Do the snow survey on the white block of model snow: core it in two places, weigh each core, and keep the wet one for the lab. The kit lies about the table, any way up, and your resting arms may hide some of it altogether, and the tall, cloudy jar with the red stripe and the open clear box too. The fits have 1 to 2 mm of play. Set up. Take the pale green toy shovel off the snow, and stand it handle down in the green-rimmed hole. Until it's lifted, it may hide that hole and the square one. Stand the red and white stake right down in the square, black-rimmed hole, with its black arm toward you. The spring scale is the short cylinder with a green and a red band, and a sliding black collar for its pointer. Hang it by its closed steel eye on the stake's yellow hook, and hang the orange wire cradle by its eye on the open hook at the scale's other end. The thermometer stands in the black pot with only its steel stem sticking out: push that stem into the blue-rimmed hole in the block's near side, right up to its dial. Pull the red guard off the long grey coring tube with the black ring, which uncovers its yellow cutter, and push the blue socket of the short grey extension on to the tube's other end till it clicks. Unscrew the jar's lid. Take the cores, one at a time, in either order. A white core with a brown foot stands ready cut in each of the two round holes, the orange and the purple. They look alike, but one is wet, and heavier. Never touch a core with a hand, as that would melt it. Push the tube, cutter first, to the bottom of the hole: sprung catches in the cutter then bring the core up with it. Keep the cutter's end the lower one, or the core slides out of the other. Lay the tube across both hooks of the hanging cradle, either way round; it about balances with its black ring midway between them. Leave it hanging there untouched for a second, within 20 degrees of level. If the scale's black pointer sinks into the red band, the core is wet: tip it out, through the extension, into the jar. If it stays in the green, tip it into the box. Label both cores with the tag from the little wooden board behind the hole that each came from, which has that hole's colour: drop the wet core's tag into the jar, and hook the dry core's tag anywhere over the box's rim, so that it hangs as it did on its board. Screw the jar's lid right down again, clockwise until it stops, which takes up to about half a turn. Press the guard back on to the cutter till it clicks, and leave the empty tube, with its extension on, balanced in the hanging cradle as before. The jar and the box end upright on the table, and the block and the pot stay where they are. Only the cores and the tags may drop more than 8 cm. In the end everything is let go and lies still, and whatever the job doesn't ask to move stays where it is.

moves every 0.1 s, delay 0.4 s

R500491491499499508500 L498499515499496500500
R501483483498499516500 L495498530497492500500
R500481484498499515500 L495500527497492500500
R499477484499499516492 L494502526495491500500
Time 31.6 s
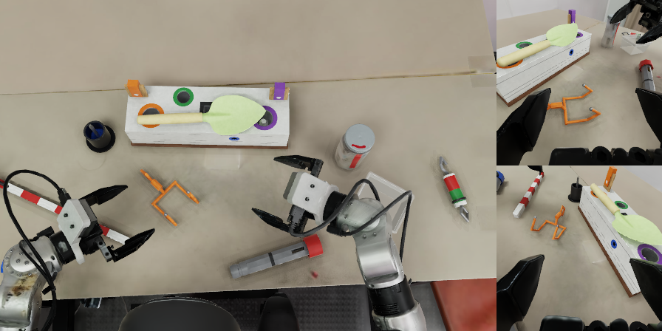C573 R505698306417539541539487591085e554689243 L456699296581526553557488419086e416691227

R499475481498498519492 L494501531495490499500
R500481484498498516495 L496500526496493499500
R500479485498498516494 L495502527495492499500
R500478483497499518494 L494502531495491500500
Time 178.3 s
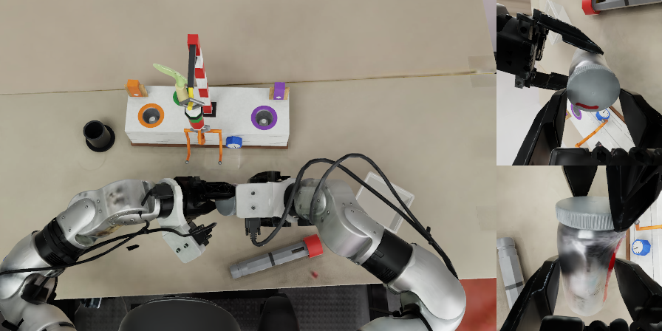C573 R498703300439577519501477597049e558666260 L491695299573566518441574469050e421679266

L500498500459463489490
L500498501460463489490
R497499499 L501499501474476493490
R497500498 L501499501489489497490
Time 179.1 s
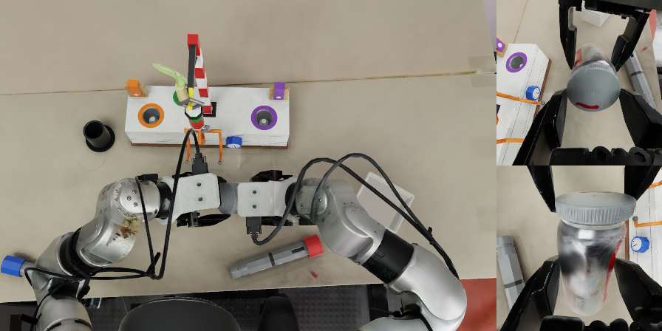C573 R499703301440577520502477597049e558666260 L491695299573566517513512402050e430685269

L503498502
L503498502
L503498502
L503498502
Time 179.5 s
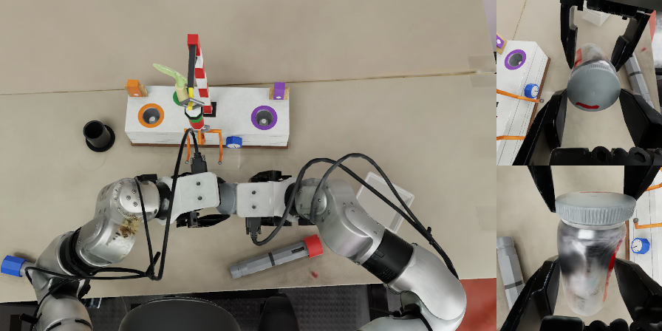C573 R499703301439577519501477597049e558666260 L491695298573566517514511402050e430685269

L503498502
L503498501
L502498501
L502499500
L498495499
L494492498
L491488497
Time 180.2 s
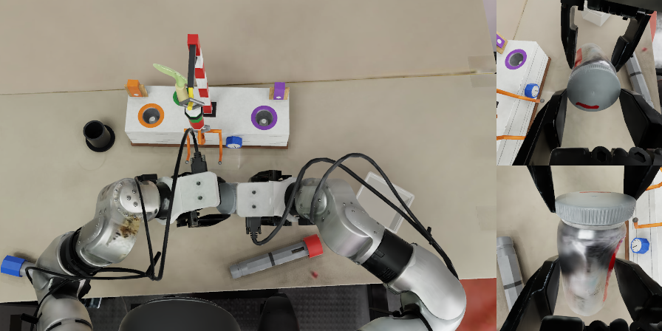C573 R499703301439577520501476597049e558666260 L491695299573566518514511402049e430684269

R502501499 L490487498
R505503500498502498490 L490486498
R506504501498502498490 L489486498
R506503502499502498490 L491493498
R506502503500503498490 L494498500
R506502504500503498490 L497500501
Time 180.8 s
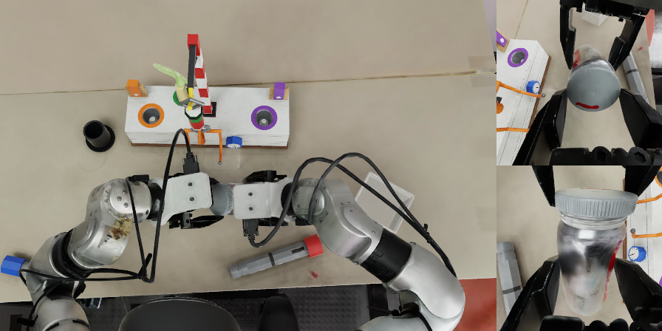C573 R497701300437575518498475597049e558666260 L488692298574565518513511402049e429683269

R506502504500503498490 L497501501
R506502504500503498490 L497501501
R506502504500503498490 L497501501
R506502504500503498490 L497501501
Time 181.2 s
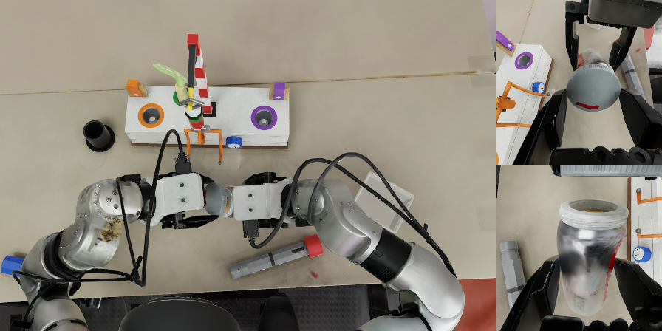C573 R497702299437576517498477597049e558666260 L486689297574564518513513402049e427682269

R506502504500503499490 L497501501
R506502504500503499490 L497501501
R505502504 L497501501
R505501504 L498501501
R505501503
R505501503
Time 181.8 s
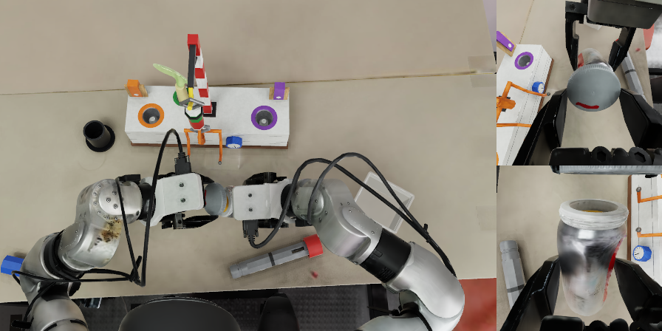C573 R497702299438576517498477597049e558666260 L486689297574564518513513402049e427682269

R505501503
R505501503
R505501503
R505501503
R505501503
R505501503
R505501503 L491512505497498506490
R505501503 L482523511494496512490
R504501502 L483523510494497511490
R503501502 L482522510494497511490
R502501501 L478524510494497512490
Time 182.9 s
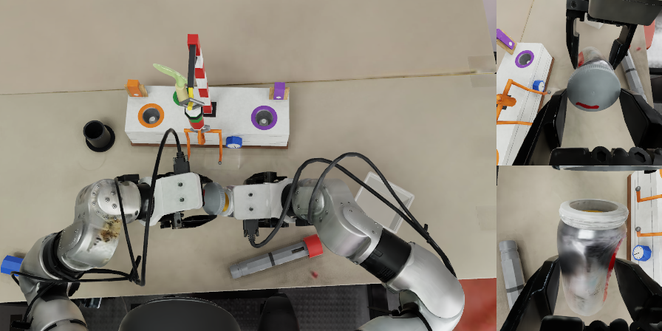C573 R497702300438576517498477597049e558666260 L485690298573566518514512402049e426681268

L478521510495496512490
L476520509495496511490
L473520508494495512490
L473519508495495511490
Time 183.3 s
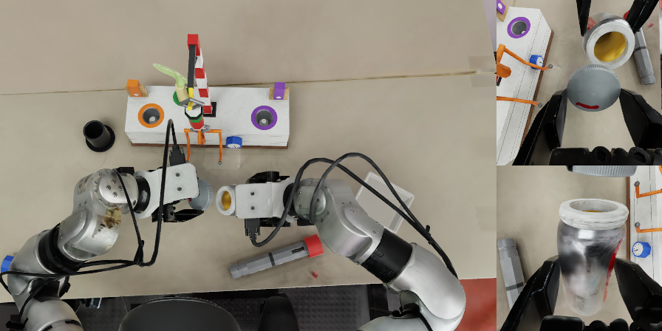C573 R498702300438577518500477597049e558666260 L478698301563576516517507402049e424679268

R503492503502505501490 L472517507495495510490
R506484506504510503490 L468517507495495511490
R508480505504512504490 L466516507495494511490
R507480505505513505490 L465515506496494511490
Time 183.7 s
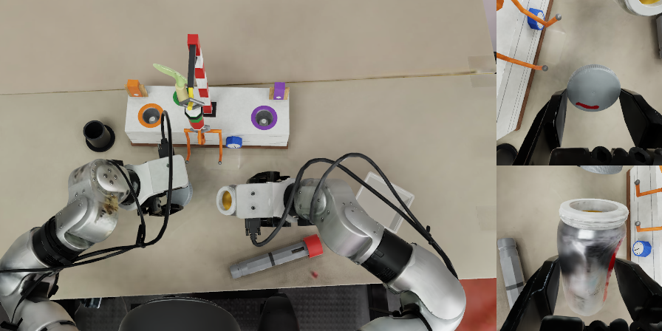C573 R498703300438577518500477597049e558666260 L469706304550586514523502403049e421676267

R507480506505513506490 L463513505496493511490
R507481506505513505490 L462512505496493511490
R507481506505513505490 L461511503495492510490e493487497
R507483506505513505490 L460509502496492510490e492486496
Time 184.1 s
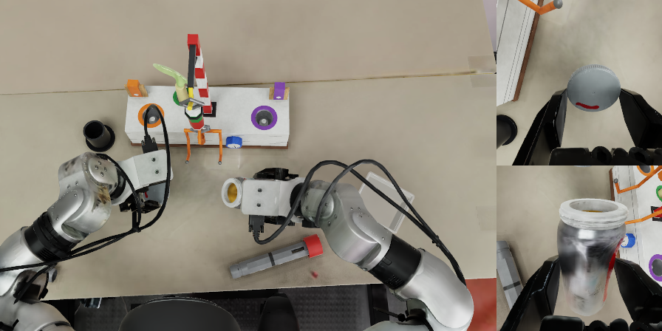C573 R501698302439574528511473595049e560664257 L458712306537592510530499405049e419674266

R508484506505514505490 L461509499496492510490
R509485506505514505490 L462508497496493509490
R509486506505514505490 L460505497496492509490
R509487506505513505490 L458503498496492509490
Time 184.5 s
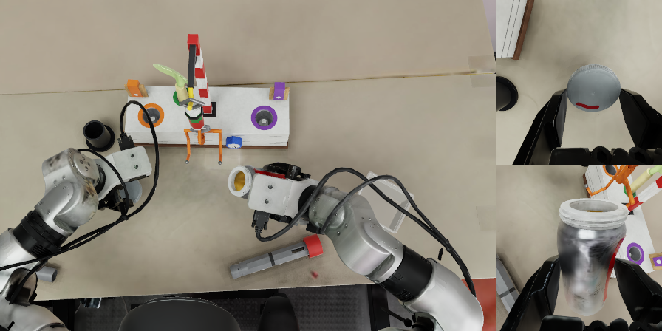C573 R504691305441567544530467590049e562663254 L441717307521597507540498408049e416671264

R510487507505514505490 L459505496496491509490
R511488507506516506490 L458506495497491510490
R509491506504513505490 L467505495498493508490
R509492506505514505490e501502496 L481510497499496504490
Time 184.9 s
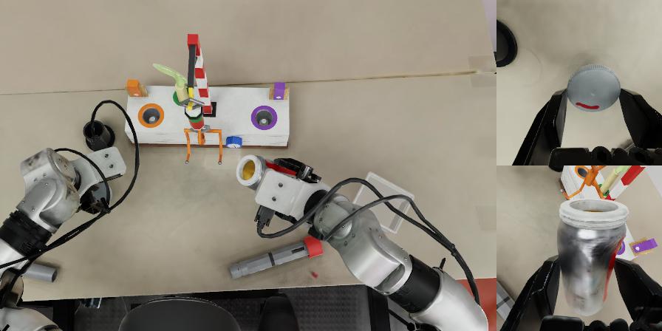C573 R507686307446560558547464581049e563664251 L428720305510599503549497413049e414668262

R512492508506517506490e501503497 L492514500
R513494507506519507490 L497514502
R513494508507520508490 L500511503
R514497508507520507490 L500506503
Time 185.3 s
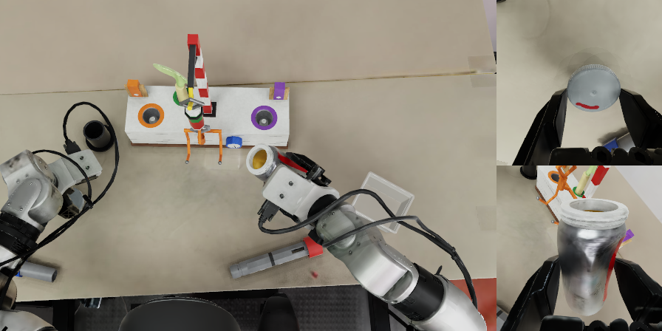C573 R510683309452554569560463571049e563665250 L417722303501600499555499417049e413667261

R514499508507520507490 L501502503
R514502508507520506490 L501499503
R514504508507520507490 L501499502
R514509508506520507490 L501499502
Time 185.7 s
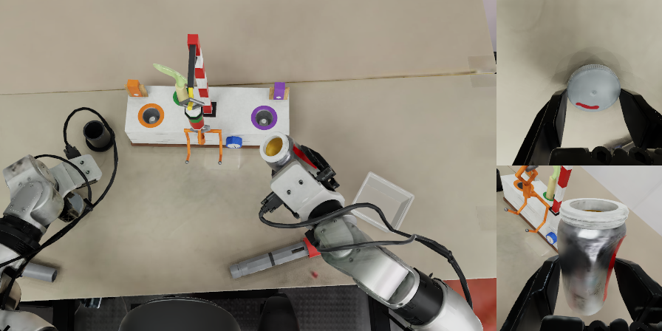C573 R514680312466544583577463552049e563668249 L416727302500600499556499417049e413669261

R514510508507520506490 L501499502
R515510509508520506490 L501499502
R516513508508521505490 L501499502
R516515508508521505490 L501499502
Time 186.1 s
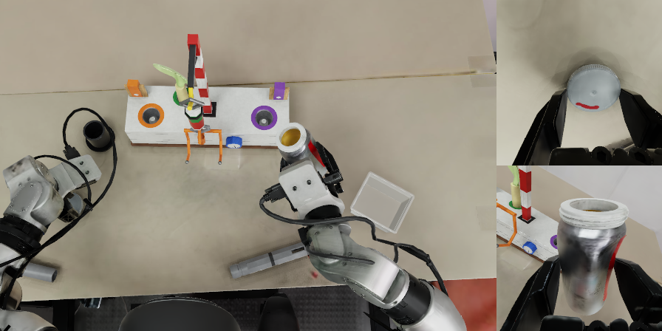C573 R519681315484534593590467528049e560675249 L416728302500600499556499417049e413670261

R514517508508520505490e485520496 L501499502
R514519508508520505490e484519496 L501499502
R513521507508520506490 L501499501
R512523507508519506490 L501499501
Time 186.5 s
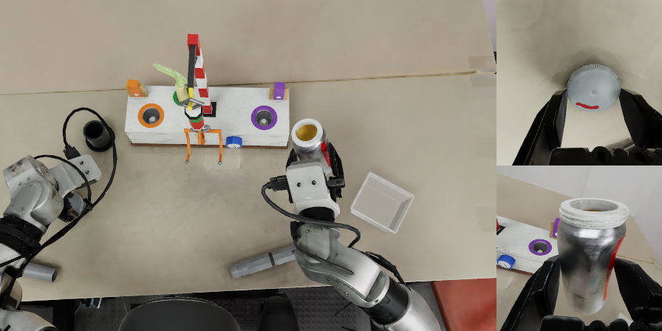C573 R524685318505525597597474502049e555684248 L416728303500600499556499417049e413670261

R512524507508519505490 L501499501
R511524506508518504490 L501499501
R509525505508517504490 L501499501
R507524504507514503490
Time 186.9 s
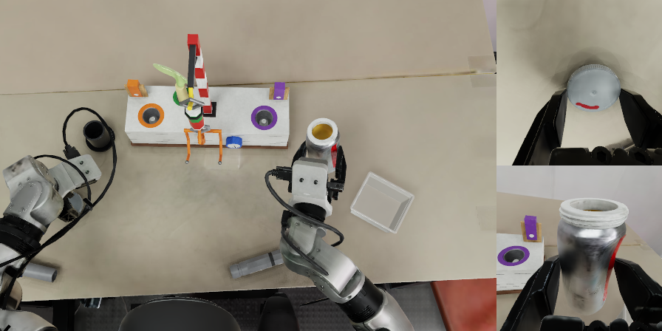C573 R531693321531518593595484472049e548692247 L416728303500600499556499417049e413670261

R504522504506511503490 L501499501
R502518503505508502490 L501499501
R498509503504504501490
R495507502503500500490
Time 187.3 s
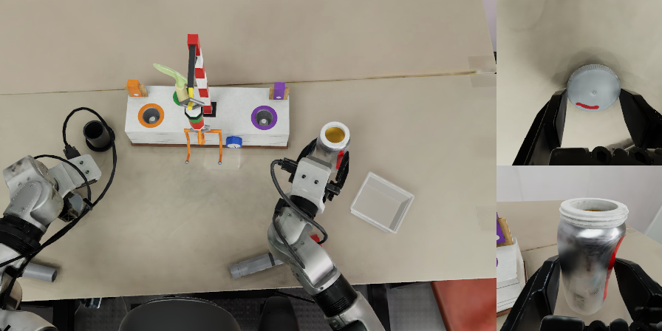C573 R535701323548514586588492452049e541697246 L416728303500600499556499417049e413670261

R493506501503498499490
R491507501502497500490
R490507501501497500490
R490504501501497500490
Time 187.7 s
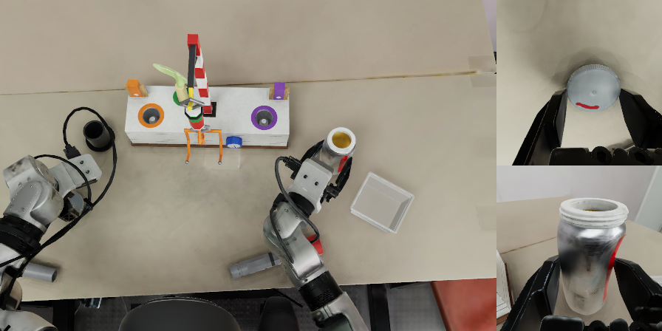C573 R539708324558512580581496442049e536700246 L416728303501600500556499417049e413670261

R490504500501497499490
R490504501501496499490
R490506501501496499490
R490504501501497500490
